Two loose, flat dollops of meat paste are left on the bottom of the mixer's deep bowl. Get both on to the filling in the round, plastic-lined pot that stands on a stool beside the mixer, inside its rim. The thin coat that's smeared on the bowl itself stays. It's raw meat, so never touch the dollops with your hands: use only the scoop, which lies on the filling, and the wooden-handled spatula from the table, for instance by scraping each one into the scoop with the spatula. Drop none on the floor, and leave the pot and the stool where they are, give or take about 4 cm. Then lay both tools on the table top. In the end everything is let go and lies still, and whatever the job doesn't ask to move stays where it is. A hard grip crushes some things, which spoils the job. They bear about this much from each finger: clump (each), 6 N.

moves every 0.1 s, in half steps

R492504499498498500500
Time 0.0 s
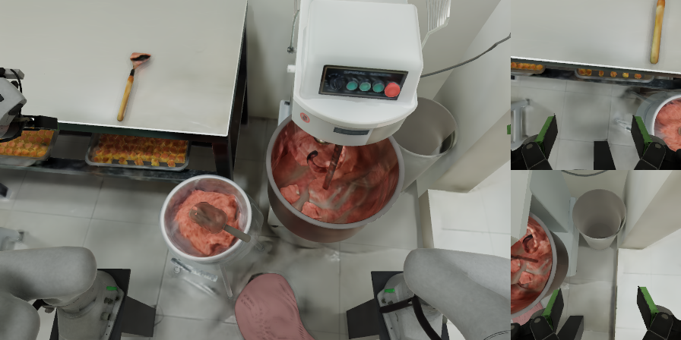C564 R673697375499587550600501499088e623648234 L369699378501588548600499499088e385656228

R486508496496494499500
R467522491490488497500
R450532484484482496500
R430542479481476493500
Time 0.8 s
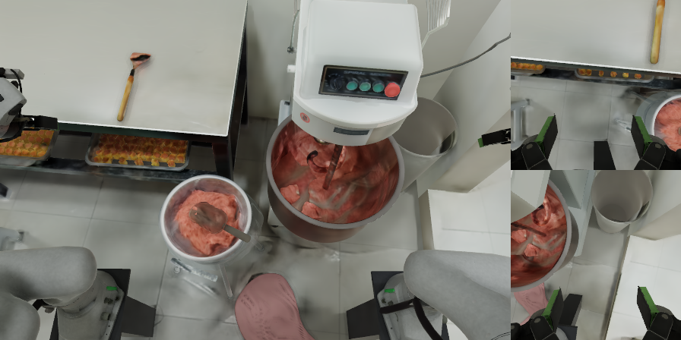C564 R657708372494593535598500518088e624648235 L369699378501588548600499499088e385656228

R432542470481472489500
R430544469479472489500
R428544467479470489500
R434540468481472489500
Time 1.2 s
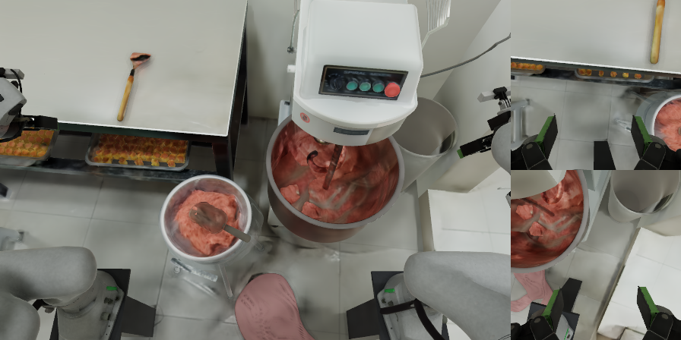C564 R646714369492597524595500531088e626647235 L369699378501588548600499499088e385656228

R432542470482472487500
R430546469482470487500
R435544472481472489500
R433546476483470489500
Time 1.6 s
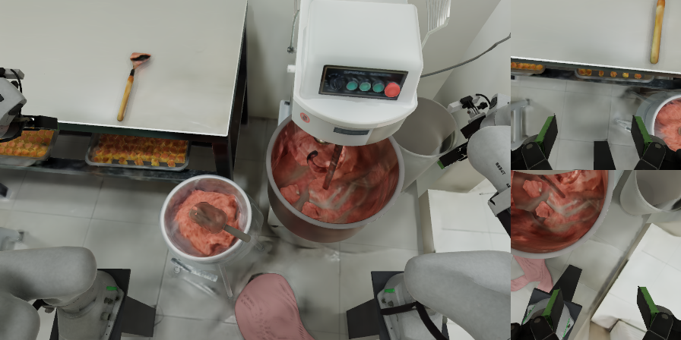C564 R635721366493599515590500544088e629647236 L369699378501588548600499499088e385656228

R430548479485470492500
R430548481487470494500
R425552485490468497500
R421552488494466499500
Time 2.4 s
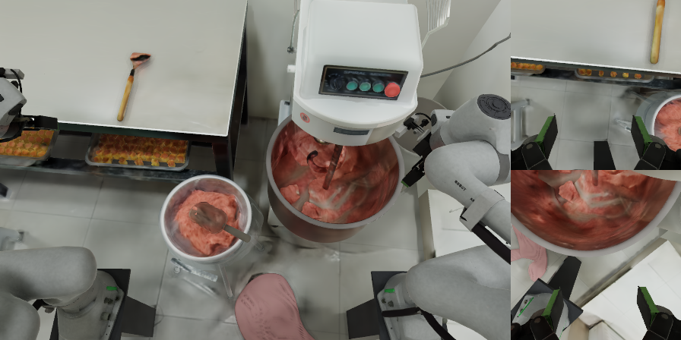C564 R612735361493600506571500570088e637645241 L369699378501588548600499499088e385656228

R431540502501476504500
R431542502501476504500
R429542502501474506500
R417550500501470506500
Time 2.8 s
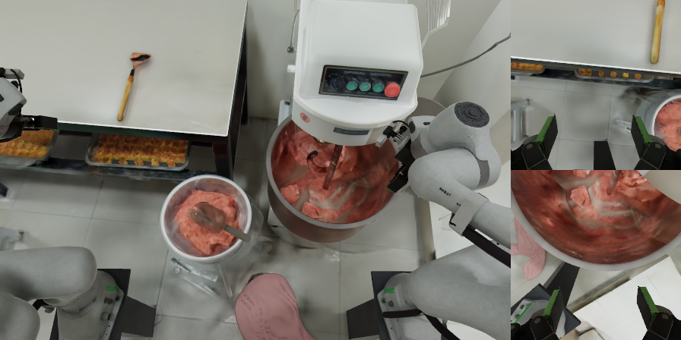C564 R602741361491599507561500579088e640643246 L369699378501588548600499499088e385656228

R433540500501478504500
R431542500501476504500
R427544499501474504500
R417550500501470506500
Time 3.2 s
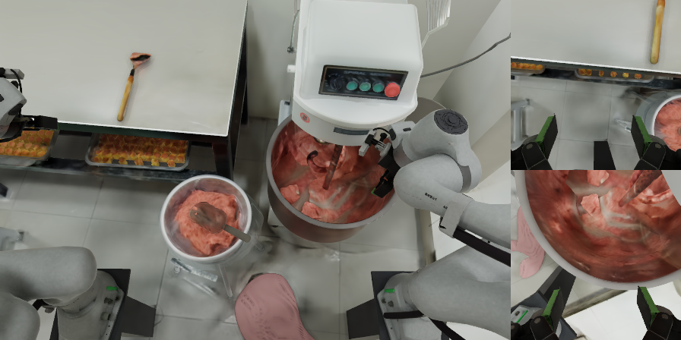C564 R592747361489599507550500587088e641639252 L369699378501588548600499499088e385656228

R434542498499478504500
R432544498499476504500
R431544500499476504500
R427544501501474504500
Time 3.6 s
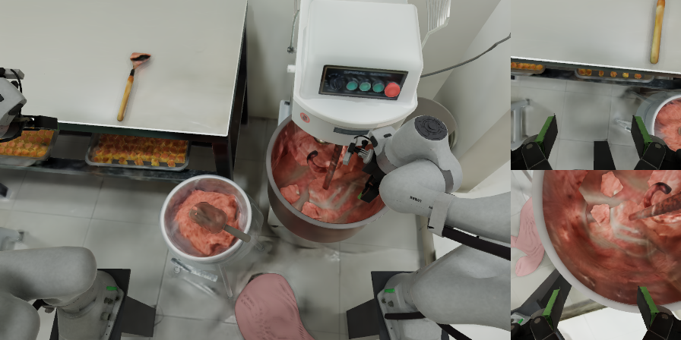C564 R583753360486599506539500592088e640636261 L369699378501588548600499499088e385656228

R439540501499478504500
R445536500500482502500
R455530501500484502500
R459524506502486502500
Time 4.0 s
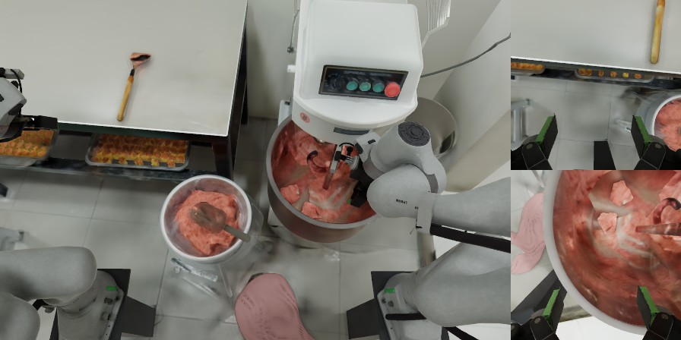C564 R576758359486599505530500595088e638633269 L369699378501588548600499499088e385656228

R463518507499488504500
R467514507499490504500
R471512508499492504500
R472510510500494502500
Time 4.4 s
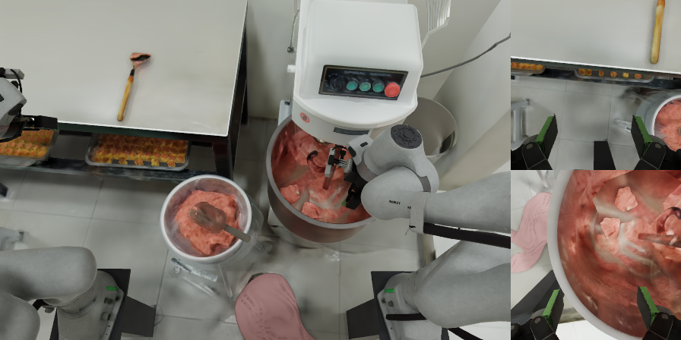C564 R572760358485599504525500597088e636631273 L369699378501588548600499499088e385656228

R474510508500494502500
R474510508499494504500
R476508509499494504500
R482506509
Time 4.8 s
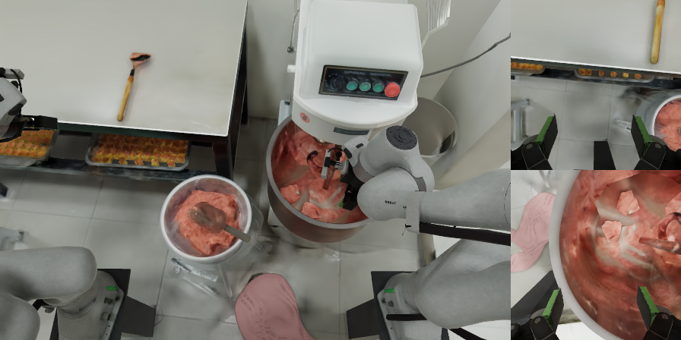C564 R570761358484599504522500598088e635631276 L369699378501588548600499499088e385656228

R486504510
R488502510
R490500511
R491500509
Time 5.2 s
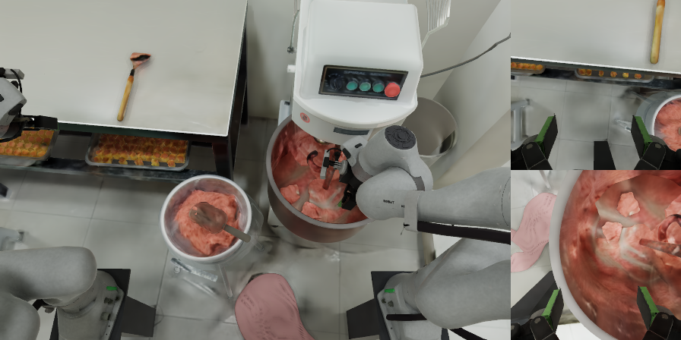C564 R569762359484599504521500598088e634631277 L369699378501588548600499499088e385656228

R493500509
R495502505
R497502504
hold
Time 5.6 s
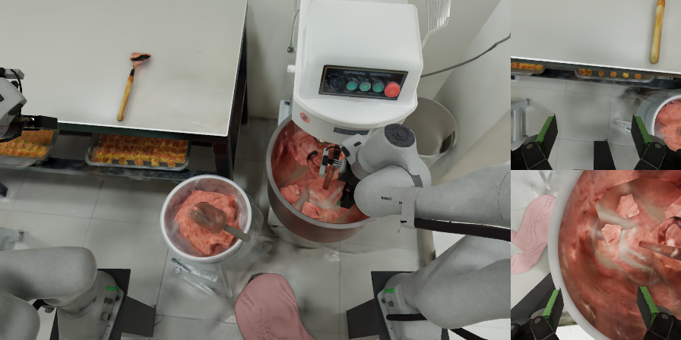C564 R568762360483599503521500598088e633630278 L369699378501588548600499499088e385656228

hold
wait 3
R491496503502500500500e498500500
R467494515508500503500e482496511
R428490534513502508500e457492528
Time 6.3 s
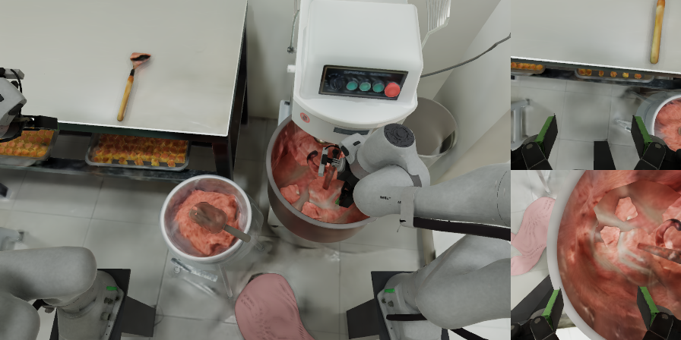C564 R566761361481598505522499598088e632630279 L369699378501588548600499499088e385656228

R382492547518500513500e424488551
R334498552524500516500e390490575
R293508544526500518500e362494595
R262522525525500524500e342506608
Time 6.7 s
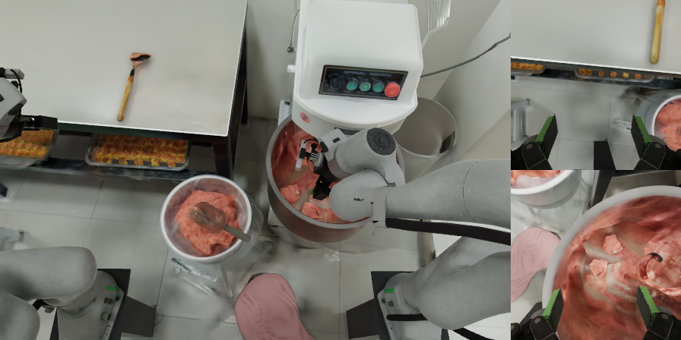C564 R543757368471594519523488597088e620629286 L369699378501588548600499499088e385656228

R242536496520502529500e331522614
R237546463513506532500e328538612
R251554432509508534500e333552604
R277556408503514533500e346564594
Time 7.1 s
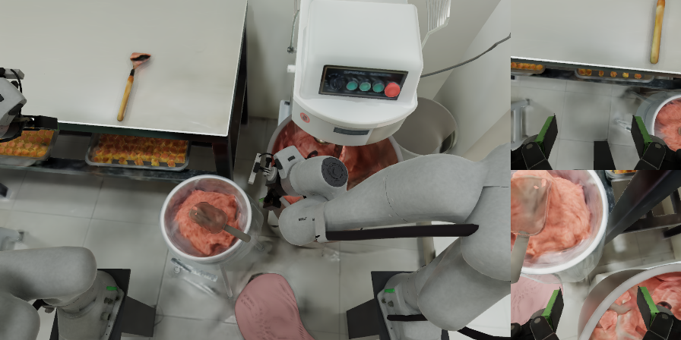C564 R506762362456585529527482595088e598633299 L369699378501588548600499499088e385656228

R310554393497522534500e362570583
R349548390492524529500e383572567
R384538398491524523500e405566555
R418528415489522519500e429556542
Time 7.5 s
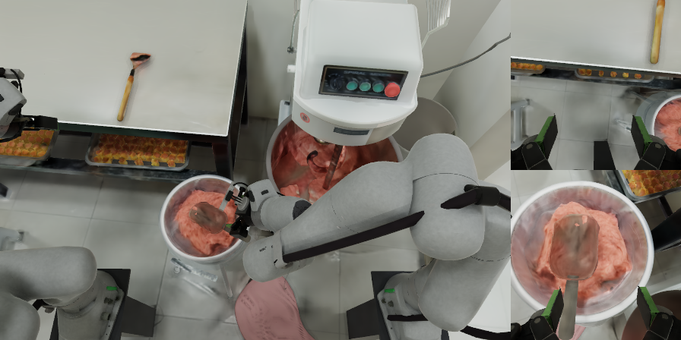C564 R486771345449580532538488591088e580642308 L369699378501588548600499499088e385656228

R442512441492516515500e453538527
R464500470495510509500e477522517
R479490489495508507500
R484484496497506508500
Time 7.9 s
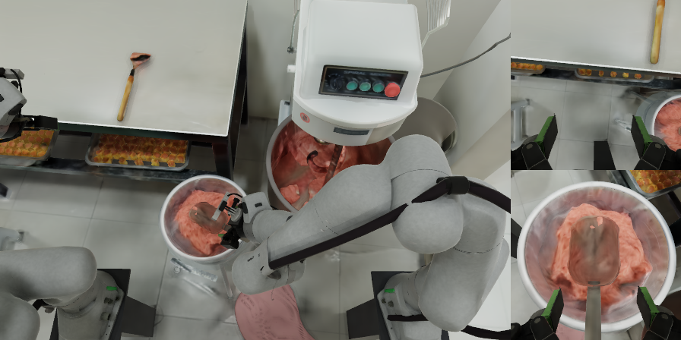C564 R482774340449579533543491590088e574647312 L369699378501588548600499499088e385656228

R486480496499504506500
R489482494499502506500
R489484492497502506500
R489486492
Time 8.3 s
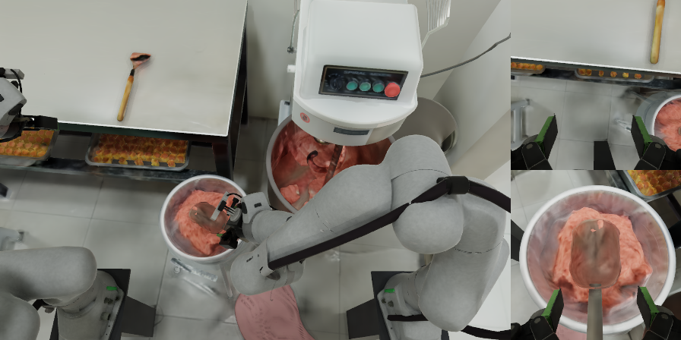C564 R480772339448578533544491590088e574647312 L369699378501588548600499499088e385656228

R494490497
R498494502
R502496502
hold
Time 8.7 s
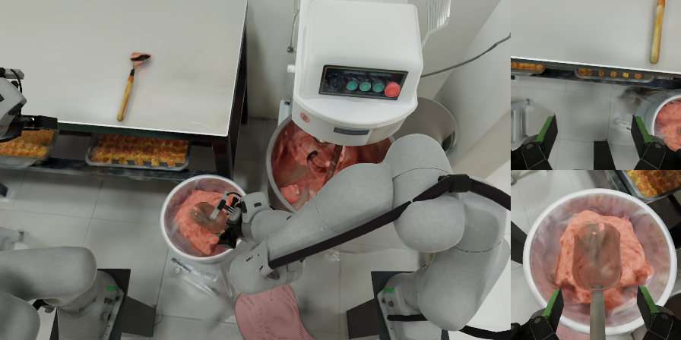C564 R480772339447578533545493589088e575647312 L369699378501588548600499499088e385656228

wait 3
R498504500
R493510503
R485524508500496500500
R478540513e471526506
R469552518e460534510
R468560522500496498500
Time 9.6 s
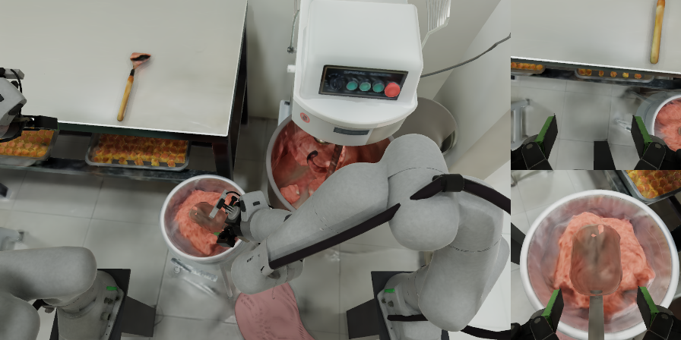C564 R478774341446578533544493589088e573649313 L369699378501588548600499499088e385656228

R472550512
R469544507
R469538507
R473532508e469522489
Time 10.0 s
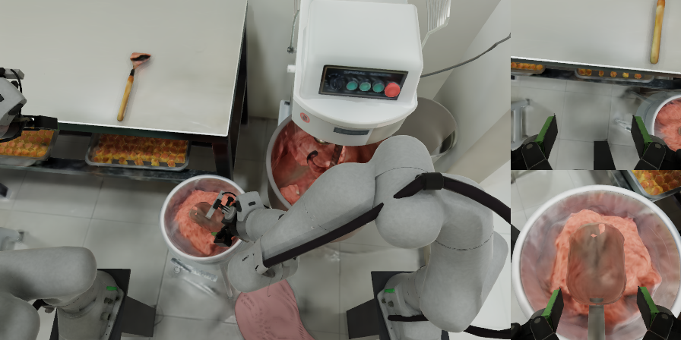C564 R476779342447578532544493590088e570652314 L369699378501588548600499499088e385656228

R474532510e470520483
R479532507
R479530505
R479526503
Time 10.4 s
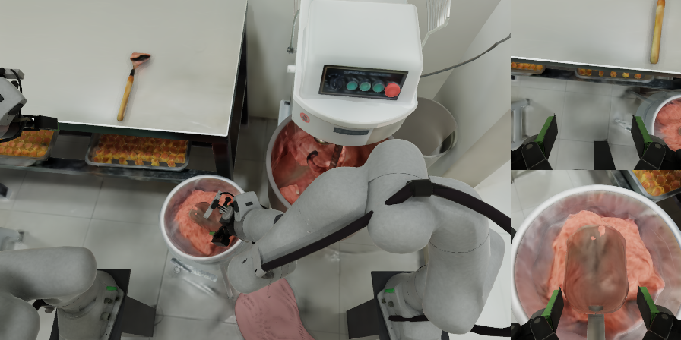C564 R474781343447578533544493589088e567654313 L369699378501588548600499499088e385656228

R479526505
R481526507
R483522506e480512487
R485520504e482510483
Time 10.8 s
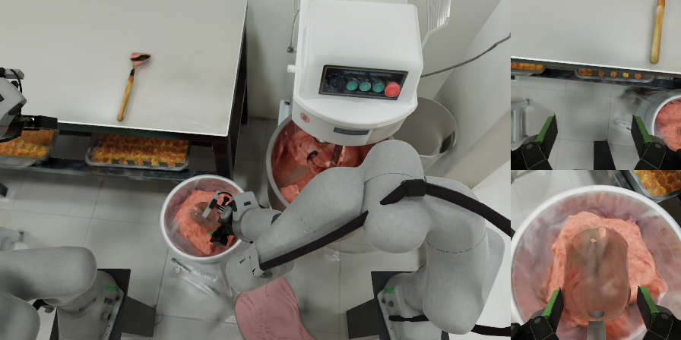C564 R473783344446578532544493589088e566655313 L369699378501588548600499499088e385656228

R488516500
R490514499
R490510499
R492510501
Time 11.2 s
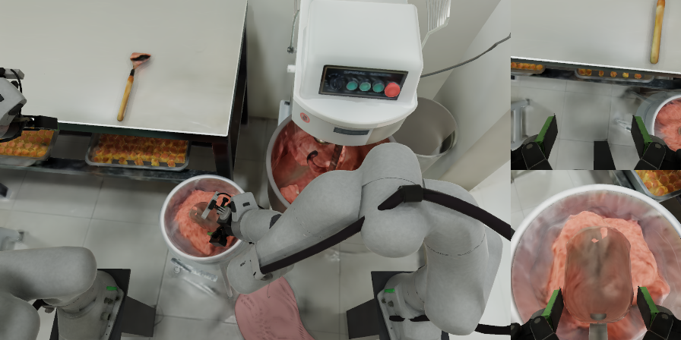C564 R472784344446578532544493590088e565656312 L369699378501588548600499499088e385656228

R493510503
R496508501
R496506499
R498504500
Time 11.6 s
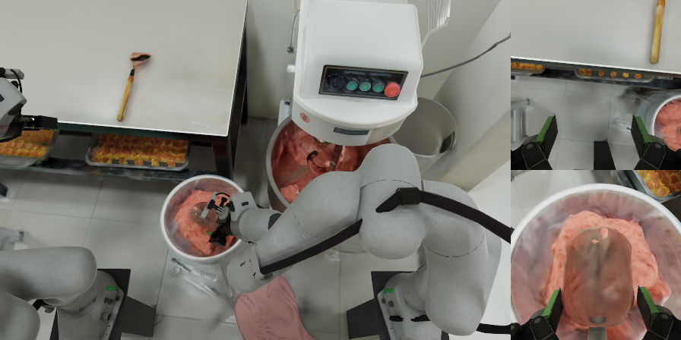C564 R471785344447578532543492590088e564656311 L369699378501588548600499499088e385656228

hold
hold
hold
hold
hold
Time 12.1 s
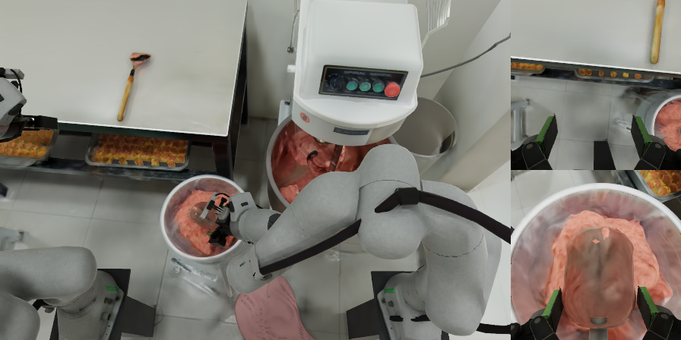C564 R471785344447578532542493590088e564656311 L369699378501588548600499499088e385656228

R500498500500500500460
R500498500500500500460
R500498500500500500460
R502498500500500500460
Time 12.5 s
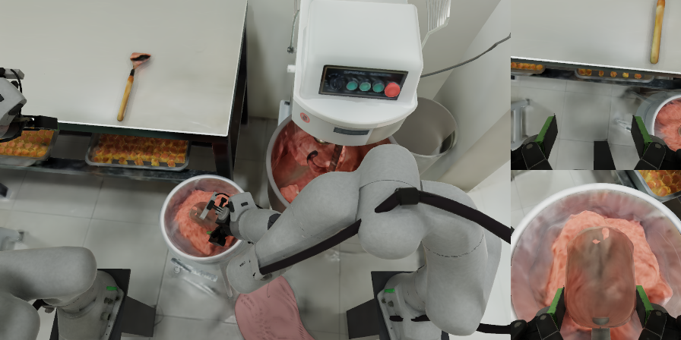C564 R471785344447578532542493590081e564656311 L369699378501588548600499499088e385656228

R502498500500500500460
R502498500500500500460
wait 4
R504484501
R506470499
R512444498
R519418497
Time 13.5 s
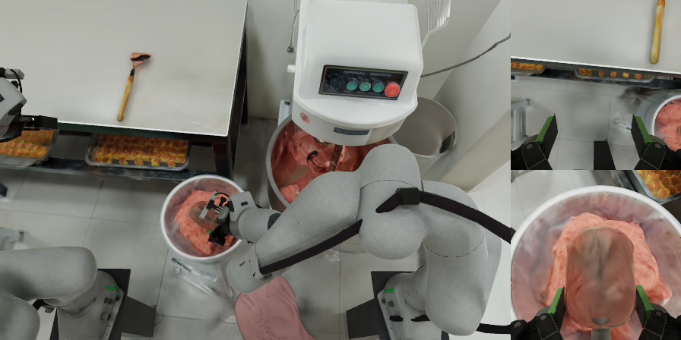C564 R471783344446578532543493590081e565655311 L369699378501588548600499499088e385656228

R523410493
R532410491
R532432487
R530456486
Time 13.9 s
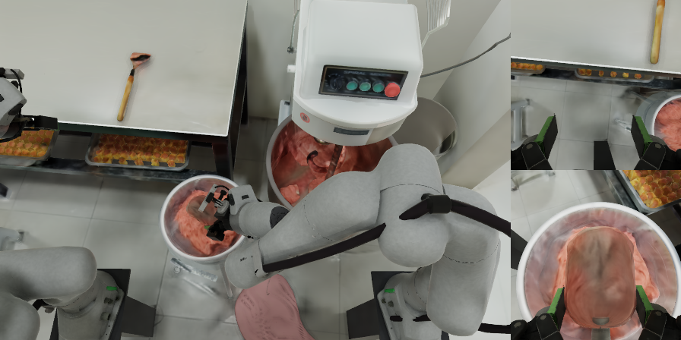C564 R471773345445577531544494590081e570649307 L369699378501588548600499499088e385656228

R528476488
R526488492
R521492493
R515488494
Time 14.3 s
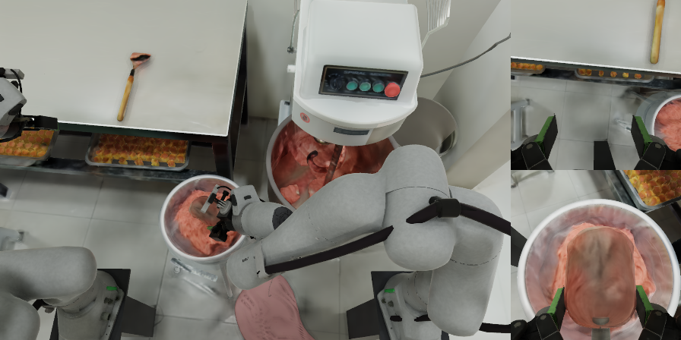C564 R473773344446578532543493590081e571647305 L369699378501588548600499499088e385656228

R509486495
R505488497
R502492498
hold
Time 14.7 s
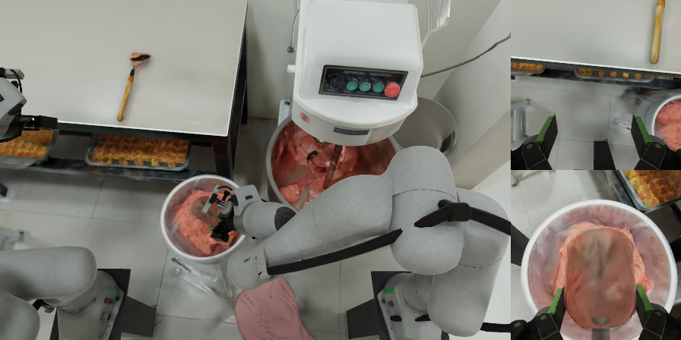C564 R474770343446578532542493590081e573646304 L369699378501588548600499499088e385656228

R500504502
R498506502
R498506502
R498506502
R498504502
R498504502
R498504502
R498504502
R497502504e499502504
R500498510498496498490e507496505
R505490521497490495490e522486503
R515478537495484493490e540474500
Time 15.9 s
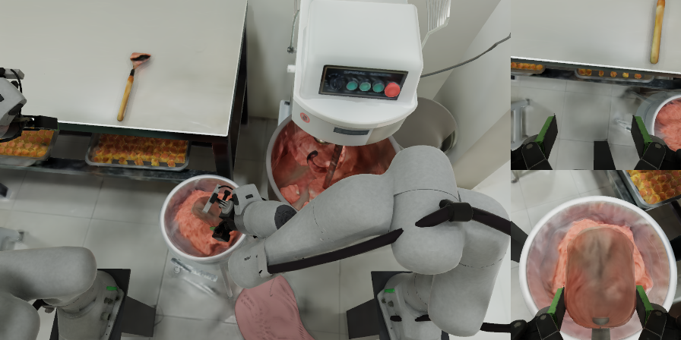C564 R475771344447580530540492591081e574645304 L369699378501588548600499499088e385656228

R527460551496478489490e561460497
R554446559492476485490e585446488
R589440556491476476490e606438479
R620436550490474470490e622434472
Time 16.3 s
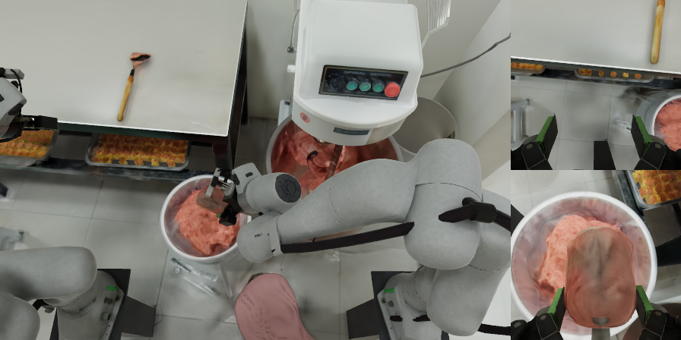C564 R480768354452585520527493596081e582640304 L369699378501588548600499499088e385656228

R657440548491476464490e633436463
R690446543488482460490e640440456
R715454534488486458490e643448453
R733458527487490454490e643458447
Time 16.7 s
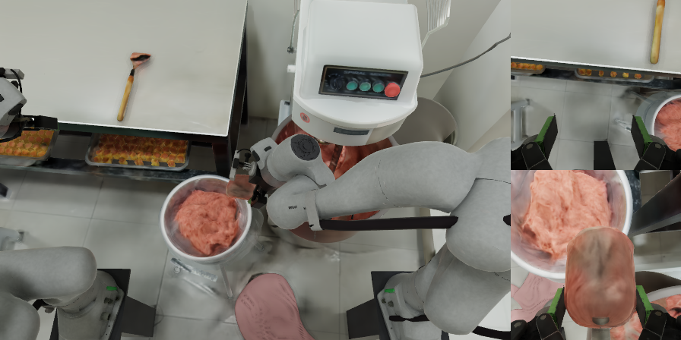C564 R506762362469595509514495599081e599633300 L369699378501588548600499499088e385656228

R742462518489494454490e640468444
R742464506489498454490e634476443
R727468494488502458490e626486444
R703470482490504462490e613492446
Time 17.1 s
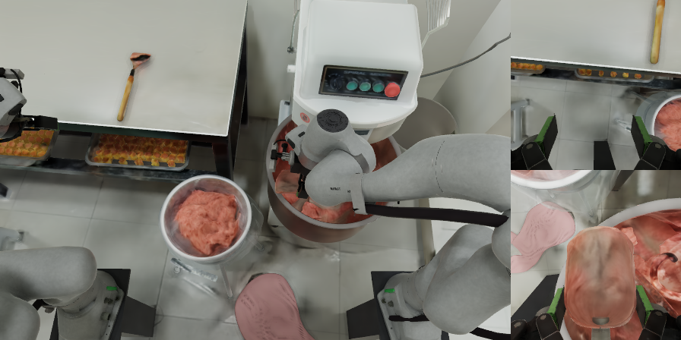C564 R541759365493600500510500599081e616629294 L369699378501588548600499499088e385656228

R675474482493504469490e598498450
R638478484498506475490e579500457
R597482490501506482490e560502466
R557484496503506490490e540502476
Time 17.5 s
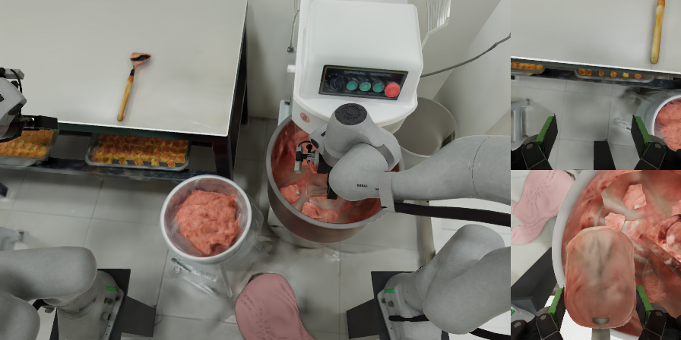C564 R561757362505600495511505599081e625629290 L369699378501588548600499499088e385656228

R530488500505504495490
R518488505507504495490
R513490506507504495490
R513488508507504497490
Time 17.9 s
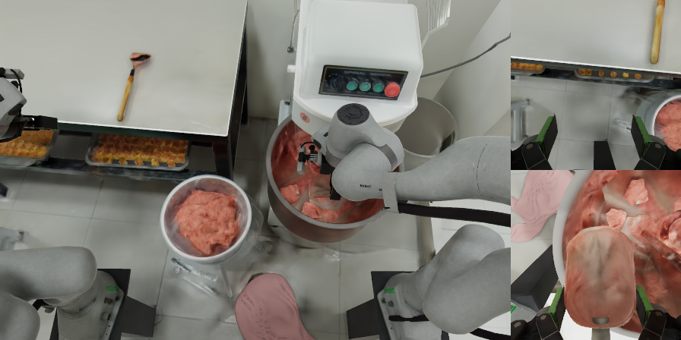C564 R562757362506600495511505599081e627629289 L369699378501588548600499499088e385656228

R513488508507504497490
R509488505507502497490
R508490503
R506494501
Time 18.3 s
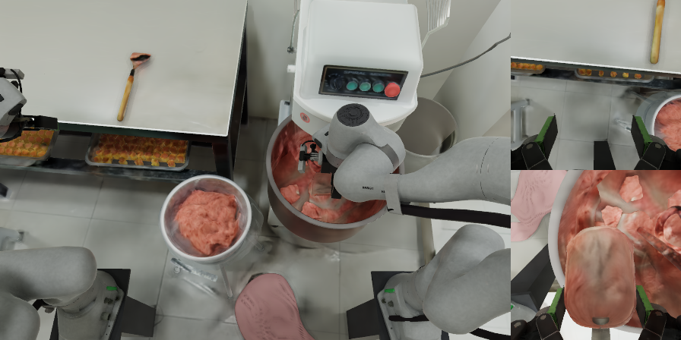C564 R563756363507600497512502599081e628629289 L369699378501588548600499499088e385656228

R502498498
hold
hold
hold
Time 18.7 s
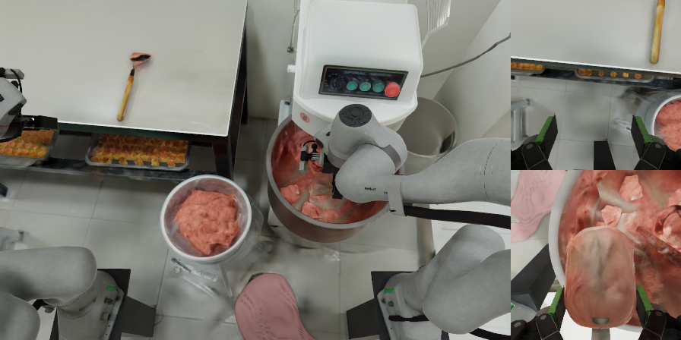C564 R564755362507600497512502599081e629629288 L369699378501588548600499499088e385656228

hold
hold
hold
hold
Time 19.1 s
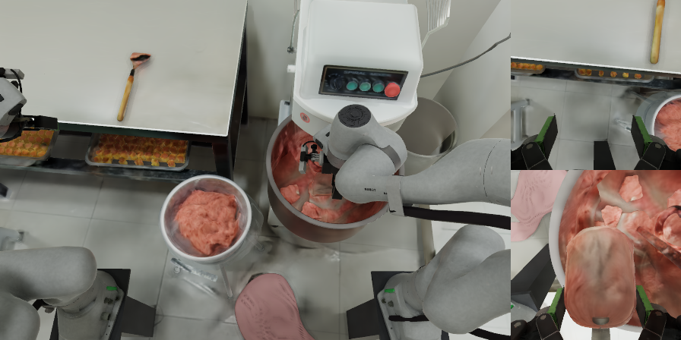C564 R564755362507600498512502599081e628629288 L369699378501588548600499499088e385656228

hold
R499518504500502500490
R501536508500504498490
R500564512503506494490
R499590520505508493490
R496606524503508490490
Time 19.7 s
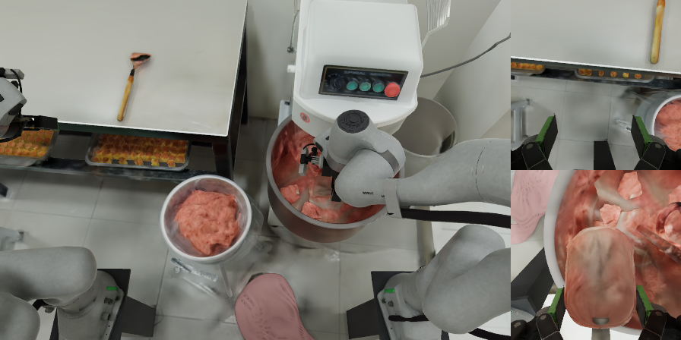C564 R565761362508600499515500599081e625629290 L369699378501588548600499499088e385656228

R496616526504508488490
R498620530504506488490
R497620532504506488490
R496590528503504490490
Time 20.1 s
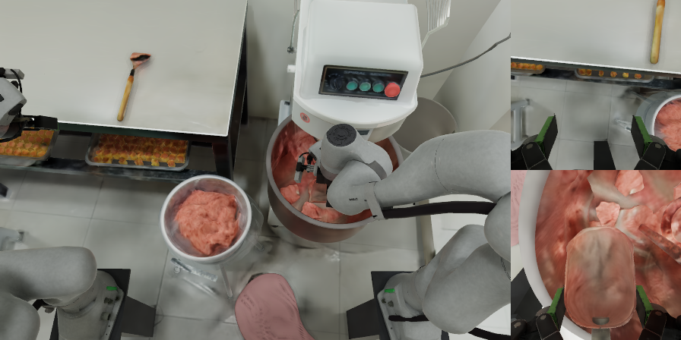C564 R565776364512599500519498598081e613630299 L369699378501588548600499499088e385656228

R497588536503504490490
R493588544505506491490
R495596550506506489490
R495580544503504490490
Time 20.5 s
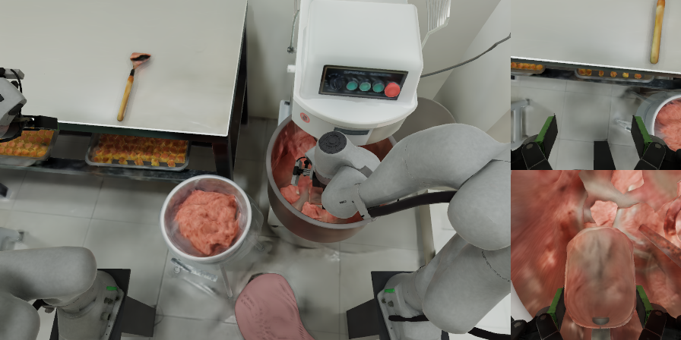C564 R565786366516599501521496598081e603633307 L369699378501588548600499499088e385656228

R497586550503502490490
R497590558503500490490
R498596564505502491490
R500580557503502490490
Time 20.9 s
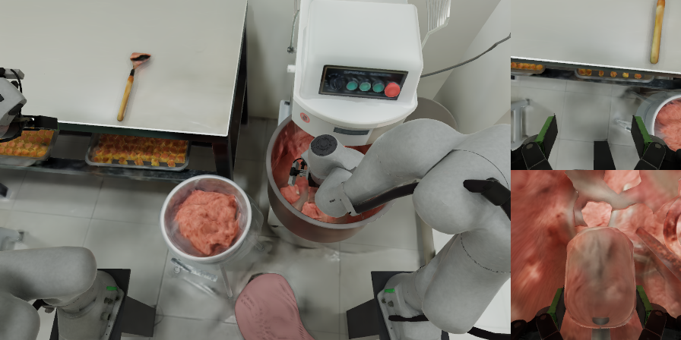C564 R565796371520598501522494597081e593639314 L369699378501588548600499500088e385656228

R499586559503500490490
R499590561503500490490
R498598566505500491490
R496610564503502490490
